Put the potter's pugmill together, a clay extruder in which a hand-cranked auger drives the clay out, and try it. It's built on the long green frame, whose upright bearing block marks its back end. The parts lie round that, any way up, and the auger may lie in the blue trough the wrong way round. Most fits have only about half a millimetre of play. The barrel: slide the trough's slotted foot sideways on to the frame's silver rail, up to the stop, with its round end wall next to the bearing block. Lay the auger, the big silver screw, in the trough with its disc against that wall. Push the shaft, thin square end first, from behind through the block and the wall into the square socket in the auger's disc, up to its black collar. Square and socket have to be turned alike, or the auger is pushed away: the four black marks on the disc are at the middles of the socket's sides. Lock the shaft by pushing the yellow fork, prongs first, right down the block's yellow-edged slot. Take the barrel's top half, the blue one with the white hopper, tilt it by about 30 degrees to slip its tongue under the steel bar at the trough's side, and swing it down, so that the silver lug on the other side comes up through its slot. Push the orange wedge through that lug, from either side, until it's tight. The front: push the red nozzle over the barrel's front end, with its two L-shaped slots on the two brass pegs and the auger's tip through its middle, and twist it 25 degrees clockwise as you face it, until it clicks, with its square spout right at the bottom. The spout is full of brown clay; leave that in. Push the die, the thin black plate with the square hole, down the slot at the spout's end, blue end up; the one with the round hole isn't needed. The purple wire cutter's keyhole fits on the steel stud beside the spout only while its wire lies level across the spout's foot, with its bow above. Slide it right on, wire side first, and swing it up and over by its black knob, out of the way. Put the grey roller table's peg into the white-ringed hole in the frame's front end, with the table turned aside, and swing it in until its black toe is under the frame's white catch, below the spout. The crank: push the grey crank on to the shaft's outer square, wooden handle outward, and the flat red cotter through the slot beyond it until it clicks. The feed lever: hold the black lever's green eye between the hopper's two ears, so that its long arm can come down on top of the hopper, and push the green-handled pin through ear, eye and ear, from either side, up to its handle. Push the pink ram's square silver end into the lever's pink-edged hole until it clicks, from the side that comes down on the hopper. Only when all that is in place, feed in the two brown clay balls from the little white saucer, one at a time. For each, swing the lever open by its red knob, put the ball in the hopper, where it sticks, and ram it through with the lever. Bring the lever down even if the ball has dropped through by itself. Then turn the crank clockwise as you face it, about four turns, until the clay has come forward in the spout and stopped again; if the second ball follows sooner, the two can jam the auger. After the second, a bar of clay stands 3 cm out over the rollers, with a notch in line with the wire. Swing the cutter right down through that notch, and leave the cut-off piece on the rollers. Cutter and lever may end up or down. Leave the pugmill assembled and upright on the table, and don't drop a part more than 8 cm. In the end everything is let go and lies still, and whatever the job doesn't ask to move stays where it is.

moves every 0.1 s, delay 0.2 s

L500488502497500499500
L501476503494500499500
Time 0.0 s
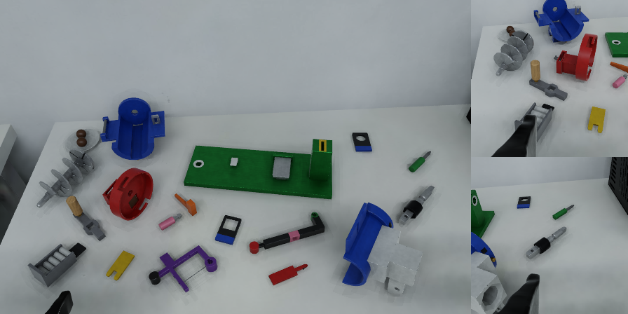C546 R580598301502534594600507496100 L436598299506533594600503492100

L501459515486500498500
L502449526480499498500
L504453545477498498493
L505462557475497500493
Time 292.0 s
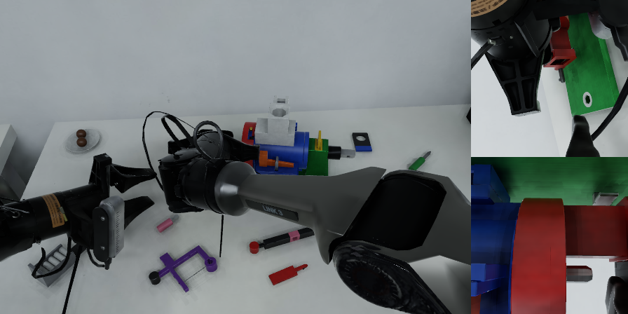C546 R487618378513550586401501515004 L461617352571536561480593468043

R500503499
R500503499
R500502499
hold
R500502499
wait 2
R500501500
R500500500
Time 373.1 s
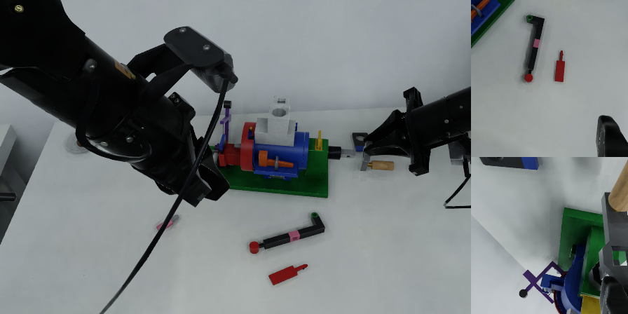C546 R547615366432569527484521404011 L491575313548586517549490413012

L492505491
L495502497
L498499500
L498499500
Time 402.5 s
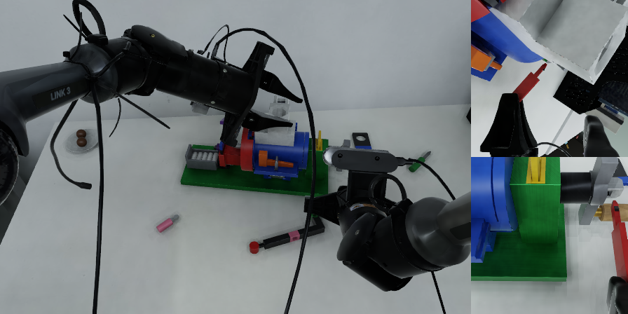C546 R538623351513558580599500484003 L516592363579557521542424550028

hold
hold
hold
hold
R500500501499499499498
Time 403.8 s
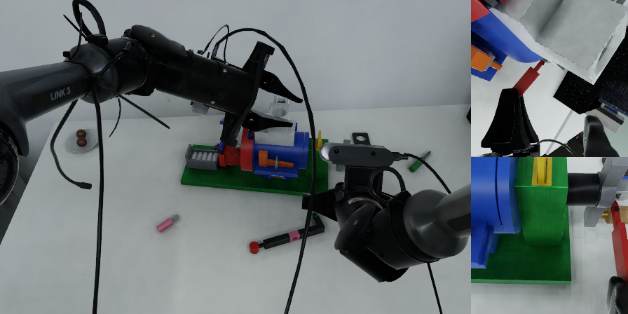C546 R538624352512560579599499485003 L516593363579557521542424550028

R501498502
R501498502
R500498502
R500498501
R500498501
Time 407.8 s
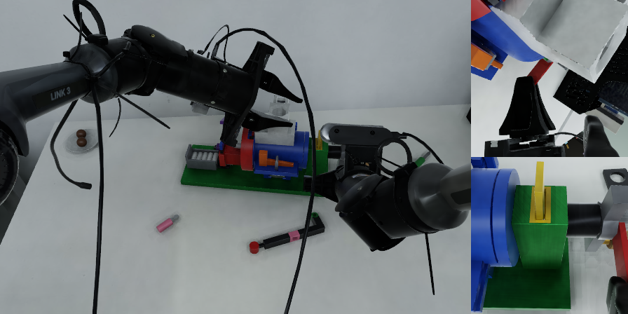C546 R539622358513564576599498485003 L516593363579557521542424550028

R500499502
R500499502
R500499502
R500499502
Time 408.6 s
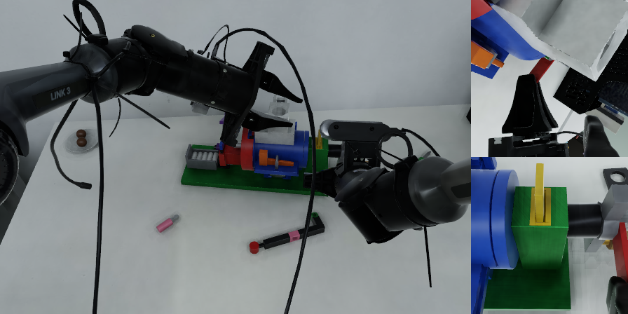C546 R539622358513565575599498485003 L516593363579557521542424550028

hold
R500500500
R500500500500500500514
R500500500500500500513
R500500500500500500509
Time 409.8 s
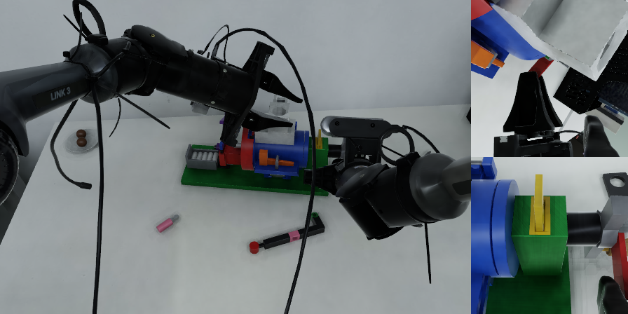C546 R539620359512565575599499485014 L516593363579557521542424550028

R500490484
R503495491
R504500496
R505501497
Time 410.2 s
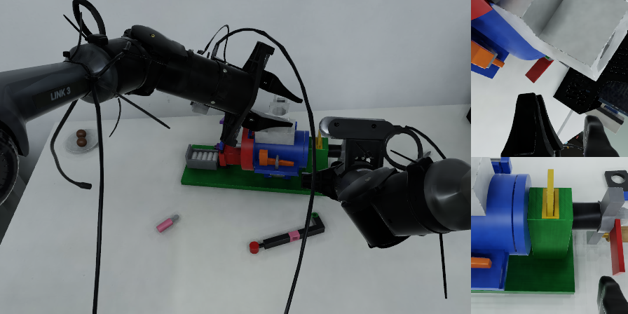C546 R536616354511565575599500486014 L516593363579557521542424550028

R505501497
R504501498
R503500499
hold
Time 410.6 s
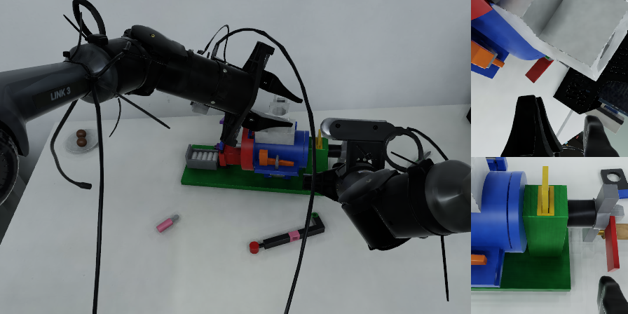C546 R537617353512565575599499485014 L516593363579557521542424550028

hold
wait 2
R499498496499493497500
R498496492499486494500
R486488495501474495500
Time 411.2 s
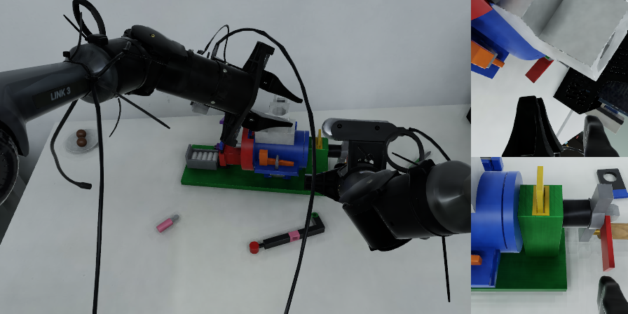C546 R538616353513565575599498485014 L516593363579557521542424550028

R474480501503464497500
R468483497500457495500
R467490490497454492500
R469502480492454487500
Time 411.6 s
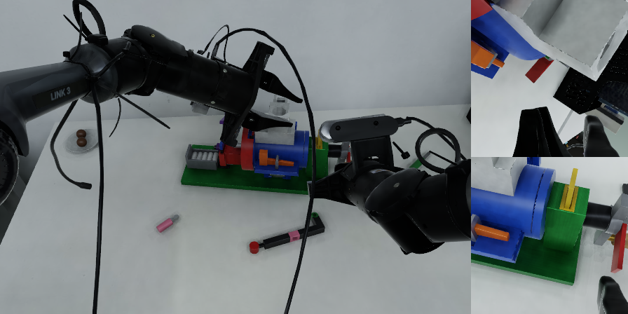C546 R535612352495563577599493512014 L516593363579557521542424550028

R472510474490454484500
R470511472491453484506
R466508475494453486506
R468508476494453487506
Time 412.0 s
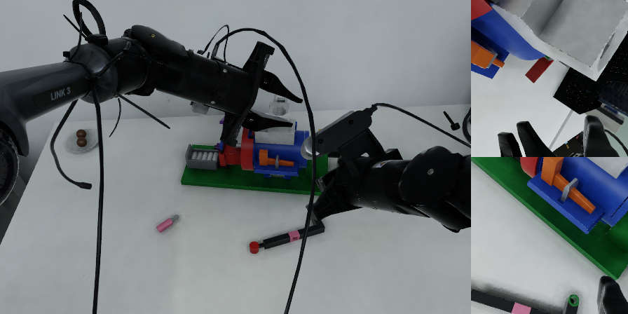C546 R525612346468572562580485558016 L516593363579557521542424550028

R472512475493454487500
R491521478489459481500
R508527481488462474500
R518526488488463471500
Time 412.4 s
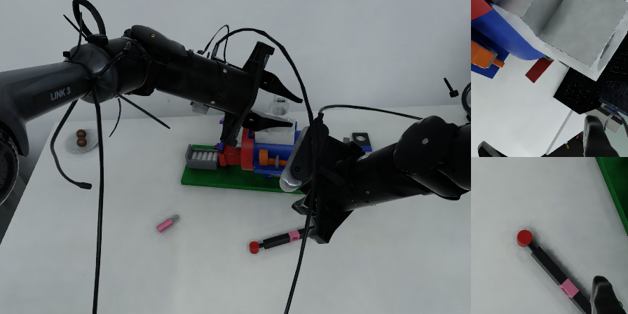C546 R516614339454580537539481590022 L516593363579557521542424550028

R521523493487463472500
R520517501487467474500
R519512507488471476500
R511508508491483481500
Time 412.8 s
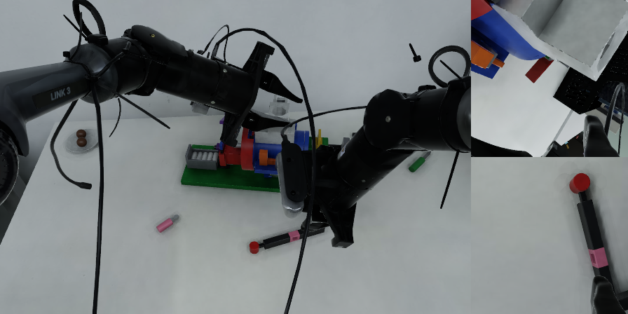C546 R519621336468594511493486599022 L516593363579557521542424550028

R502505507494492486500
R500503503496498492500
R499503499497500495500
R502503497497500497500
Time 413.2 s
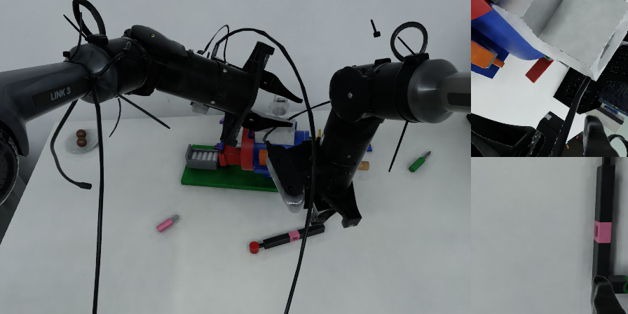C546 R521623339485599499472496596022 L516593363579557521542424550028

R502503498497500498500
R502502498497500498500
R502502498498500498500
R502502498
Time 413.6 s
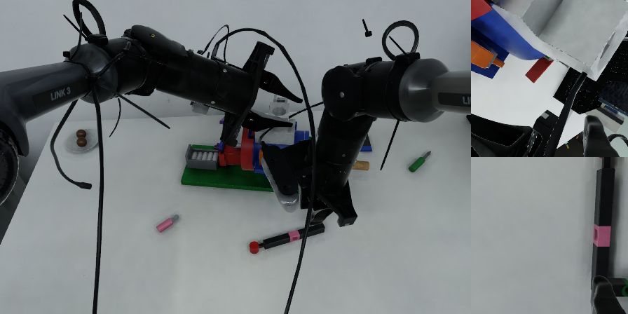C546 R521623339486599498472498596022 L516593363579557521542424550028

R502502499
hold
hold
hold
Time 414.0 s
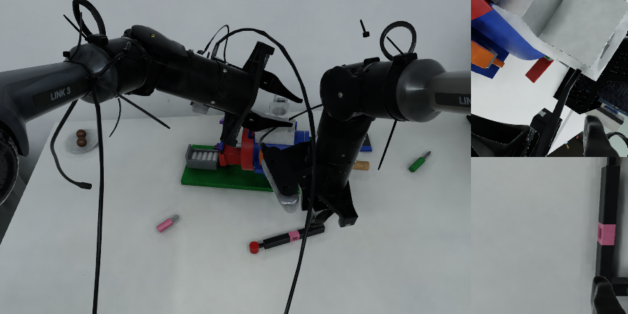C546 R521624339487599497472499596022 L516593363579557521542424550028

hold
R498508500
R498516500
R498516500
R498517500
R498516500
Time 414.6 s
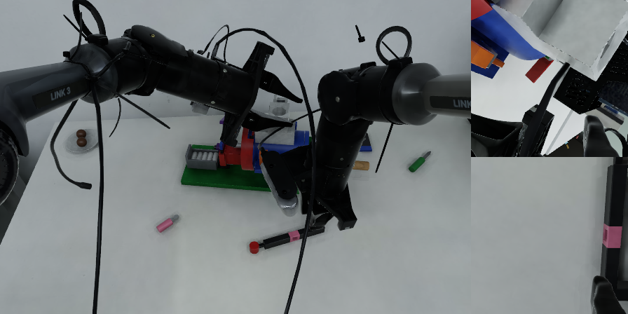C546 R521626339488599496472501596022 L516593363579557521542424550028

R497516500
R498515500
R498511500
R499509499
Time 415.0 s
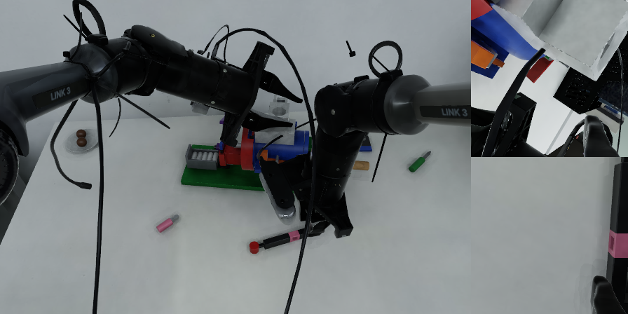C546 R521630339489599496472501596022 L516593363579557521542424550028

R498509499
R498511499
R498512499
R498509499
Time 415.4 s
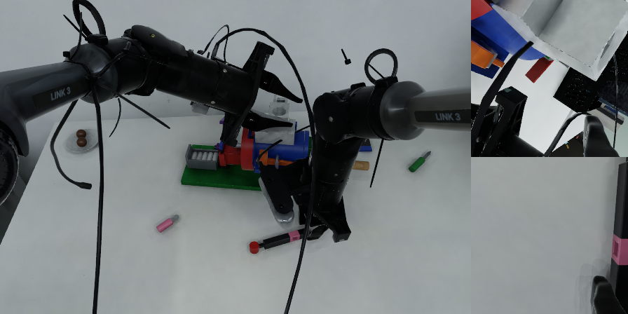C546 R521633339489599496472501596022 L516593363579557521542424550028

R499506499
R499504499
R499503499
R499503499
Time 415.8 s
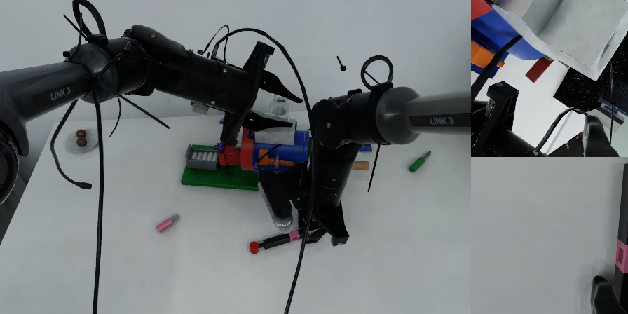C546 R520635339489599496472501596022 L516593363579557521542424550028

R499503499
R499502499
hold
hold
R499501499499500501477
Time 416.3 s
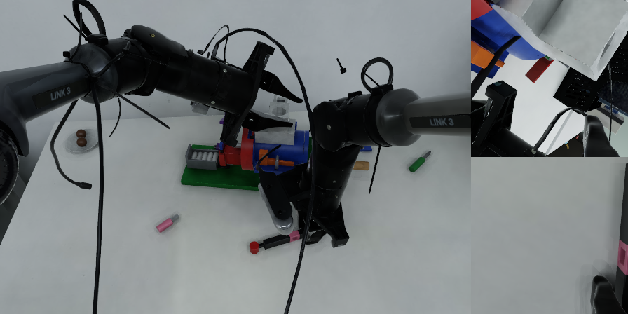C546 R520635339489599497472500596022 L516593363579557521542424550028

R500500499499500501477
R500501499499500500490
R501500499499500500491
R501500499499500500491
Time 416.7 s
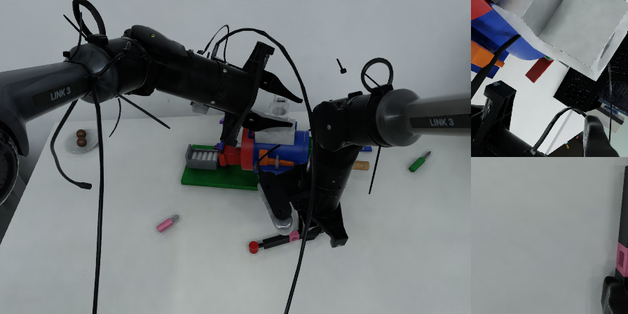C546 R520635339488599497472500596009 L516593363579557521542424550028

R501500499499500500491
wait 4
L491499497505502503500
L482497494510505507500
L464508488518512516500
L449519483524517522500
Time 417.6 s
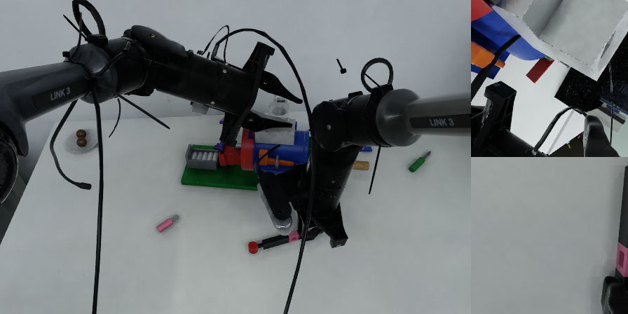C546 R520635339487599497471500596009 L516593362579558520544424548028

L441529480527522526500
L440535479527524528500
L442535479527527528500
L442535478526528528500
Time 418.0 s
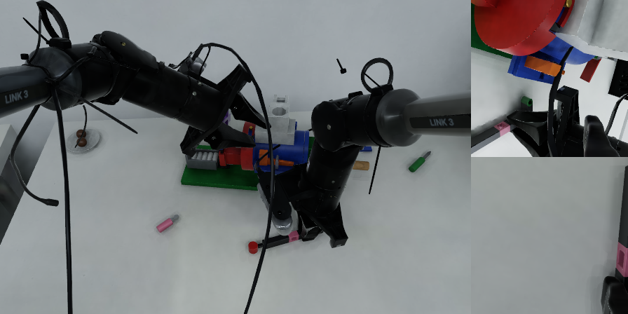C546 R520635339487599496471500596009 L501599356569569521567428518028

L442534477524529528500
L440534476522529529500
L440534476521530529500
L439535476520531529500
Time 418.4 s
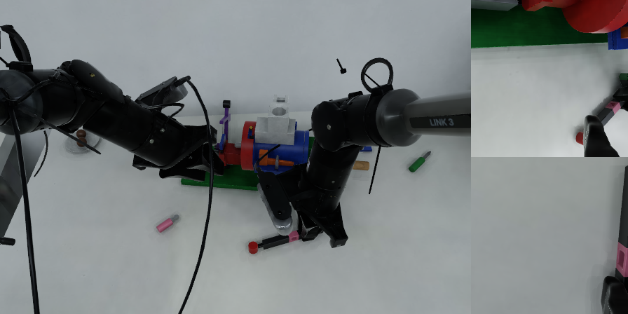C546 R520635339487599496471500596009 L483610348553582521584452475028

L449531483518529525500
L459528491515527522500
L473519498511521515500
L482513500508515510500
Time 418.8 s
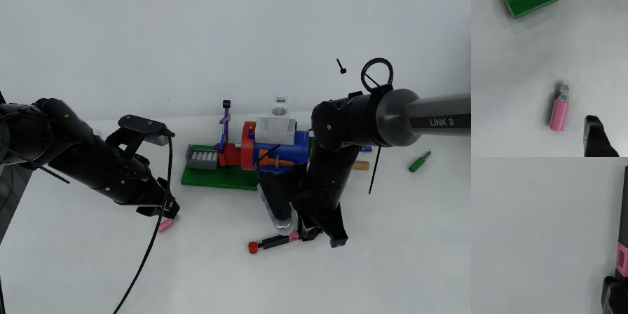C546 R520635339487599496471500596009 L466621341536590524578485439028

L489509499504508505500
L493508498501503503500
L496506497
L496505497
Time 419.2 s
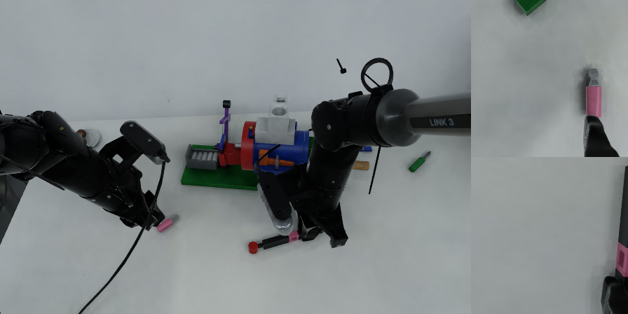C546 R520635338487599496471500596009 L461623342531591527566500425028

L497505496
L497505496
L497504497
L498503499
L498502500
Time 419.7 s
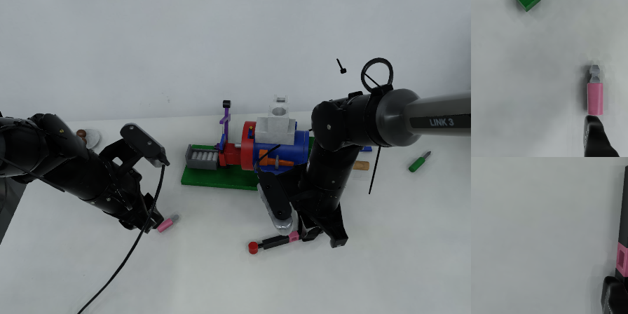C546 R520635338487599496471500596009 L460624341530591527566500425028

hold
hold
hold
hold
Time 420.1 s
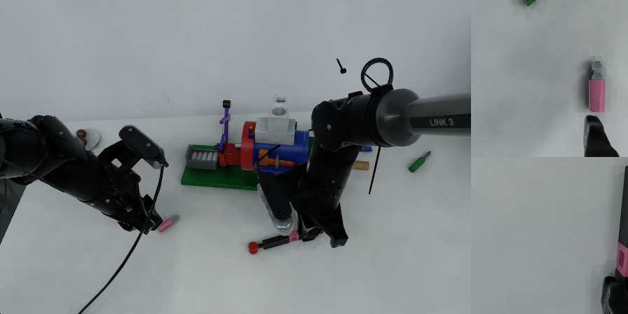C546 R520635338487599496471500596009 L460625341530592526567500426028

L502508502
L504516504500501501500
L504515504
L506513504
L507511504
L508511504500502500500
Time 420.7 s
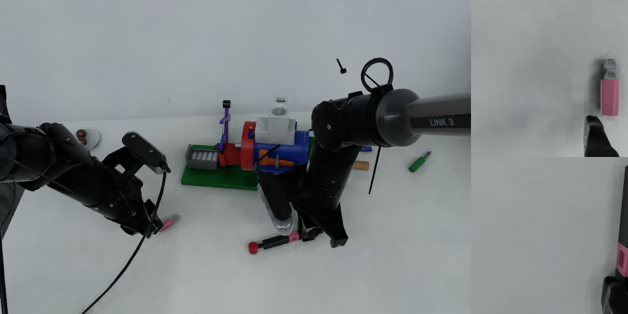C546 R520635338487599496471500596009 L459629342528592526567500426028

L507510504
L506505503
L507503505
L507502506
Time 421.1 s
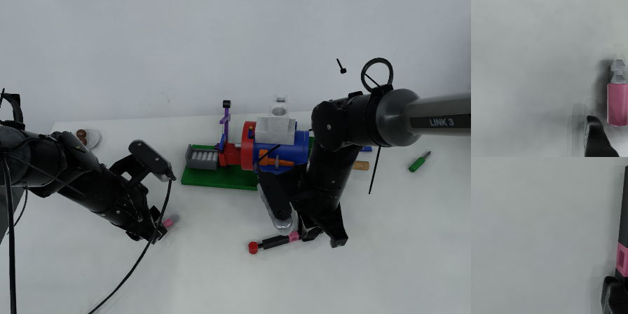C546 R520635338487599496471500596009 L460634342528593524567499426028

L507501506
L507502506
L508502506
L507501506
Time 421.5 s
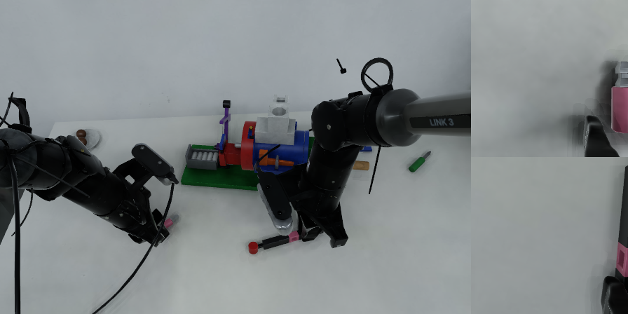C546 R520635338487599496471500596009 L460636343528593524567499426028

L507501504
L506501503
L505501502
L505501502
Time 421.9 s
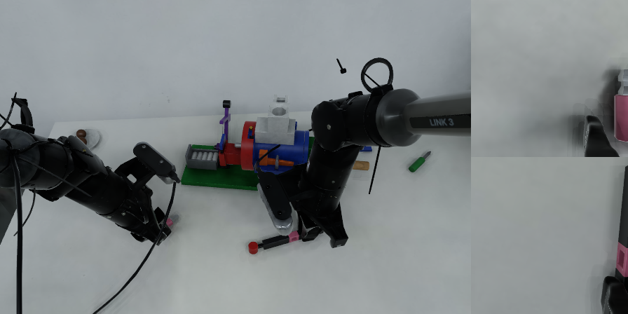C546 R520635338487599496471500596009 L461636344528593526567500426028

L505501502
L504501501
L503501500
hold
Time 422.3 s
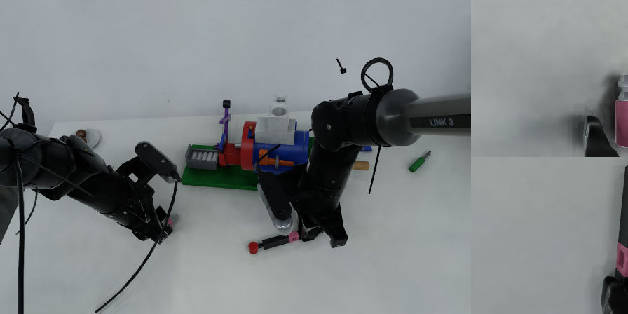C546 R520635338487599496471500596009 L462636344528592526567500425028

hold
hold
L500501499500500500471
L500501499500500500471
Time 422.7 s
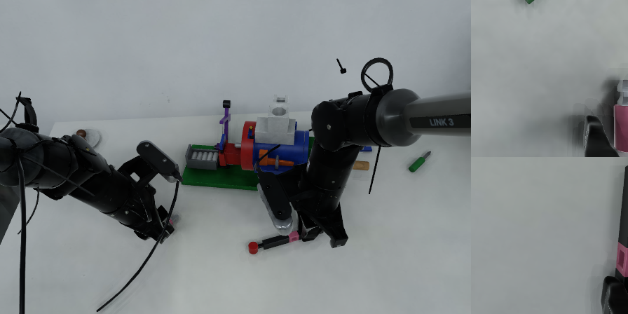C546 R520635338487599496471500596009 L462636345529592526566501425028

L501500498499501500485
L500500498499501500490
L500500498499500500490
L500500498499501500490
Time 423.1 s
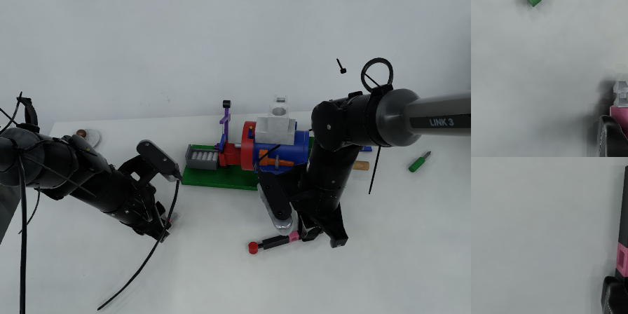C546 R520635338487599496471500596009 L462636345528592527567501425011

L500500498
hold
hold
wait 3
R498490502502499501491 L500496500
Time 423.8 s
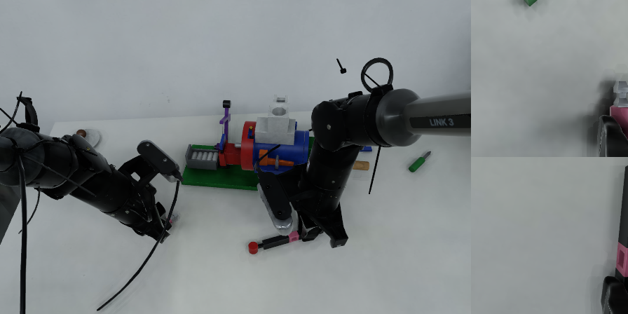C546 R520635338487599496471500596009 L462636345529592526566501425011

R495479504504499502491 L500491500
R489457508511499505491 L500483500
R483437513518500508491 L500476502
R476424516526505514491 L494466502505494500490
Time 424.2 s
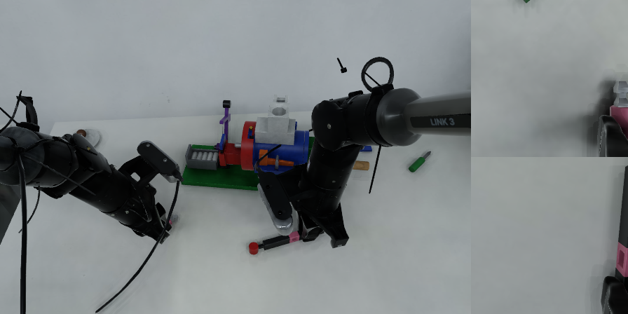C546 R520634338487599496471500596009 L462636344529593524566499425011

R473422516529510517491 L489459503508488500490
R471423518532514523491 L483455501510482498490
R470423520533516527491 L479456497510478497490
R468427524537510528491 L477456496510475495490
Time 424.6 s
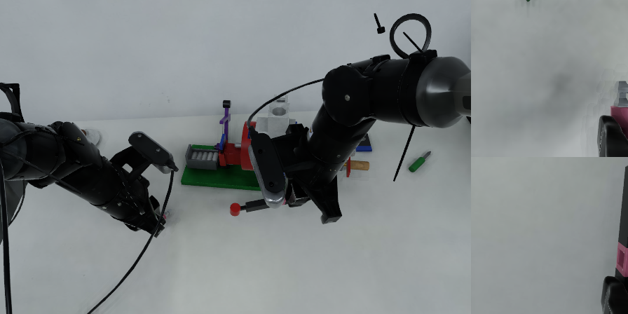C546 R513613342474595520479475594009 L461628342527593526570500429011

R467430526540503527491 L475456498511473493490
R462444529542492520491 L475457499511473492490
R457456530544485514491 L476459498511473490490
R452473532542482509491 L475458496511470487490
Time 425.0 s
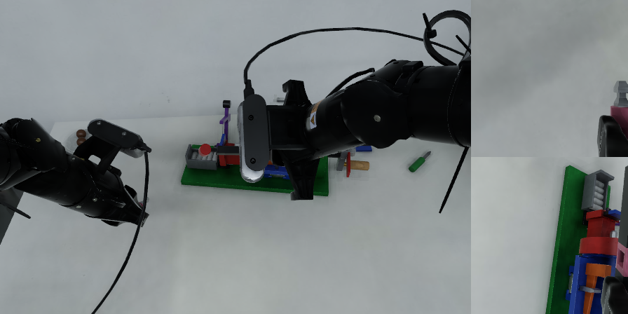C546 R503594349456572554499439580009 L455616338524590538586499448011

R449489533541482505491 L474456494511467485490
R452501527532486505491 L475455491511463479490
R455501522525488508491 L475455488510460475490
R458500517519490510491 L479460486508460471490
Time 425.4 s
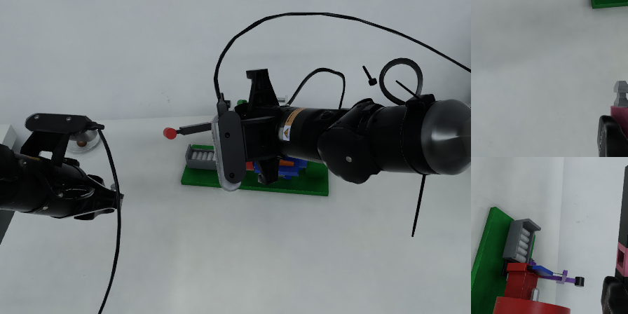C546 R489593359440543568493413549009 L449605334521584551597490477011

R460501515516491511491 L484464486506460467490
R465502512512493512491 L492470487503463464490
R469502510510494512491 L498474488500466462490
R476496506508495511491 L506478493497469460490
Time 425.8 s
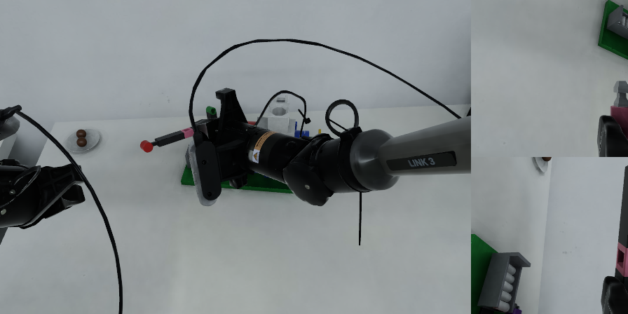C546 R478601365432529567494406534009 L443594329520575563590461518011

R482491504507496510491 L511480496494472458490
R487484501506497508491 L518480503491476457490
R490480500505498506491 L522479508489479457490
R492478499505498505491 L527477519485482457490
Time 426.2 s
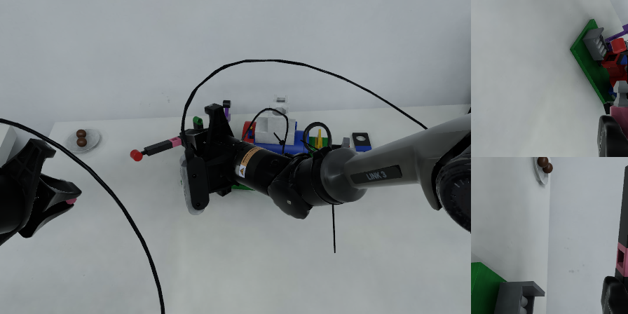C546 R472608368429523566499405531009 L446590325529570565555432548011

R493479498505498505491 L528475529483484458490
R494480498505498505491 L528475540480484459490
R494480498505498505491 L529477547478485460490
R495482499504498504491 L528480555476484463490
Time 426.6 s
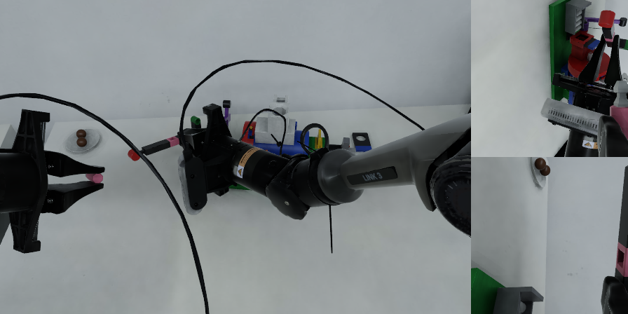C546 R471607368428521566500405530009 L455586330548565559509430570011

R497486499503499503491 L525484561474482465490
R498490500 L519489563473479468490
R499493500 L514493563472477471490
R500496500 L510498557472476473490
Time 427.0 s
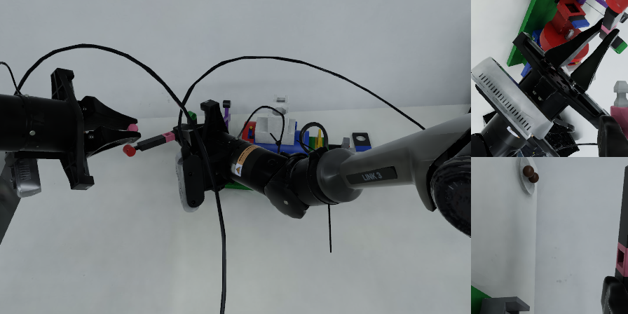C546 R470604368426517566502404527009 L464583348563560549472458586011

L507501551472475474490
L506504535477480478490
L506503522482485481490
L504501510491491488490
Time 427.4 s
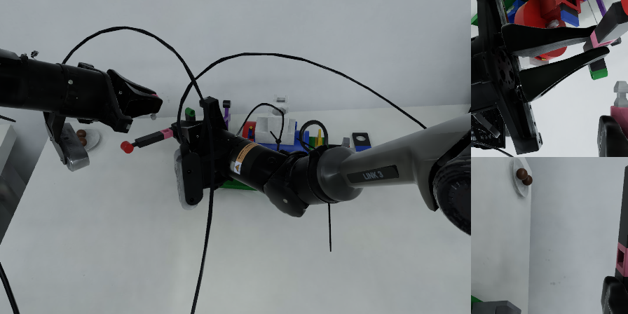C546 R470602368426516566503404526009 L467587365567558546443501582011

L502500505497495493490
L500498503501497497490
L499500502502498498490
L499498502503498499490
